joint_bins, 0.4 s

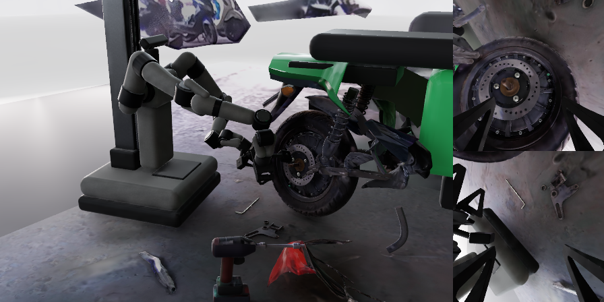R joints -68 17 -60 -39 25 62 -86, 498 -143 301, -29 53 -80, 47 -65 -60, 90. L joints -34 27 -82 -109 -105 76 -86, 461 58 266, 72 27 -64, -69 28 -67, 89. Camera 927 -1647 956, -33 88 -34, 94 35 0

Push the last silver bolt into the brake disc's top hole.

done
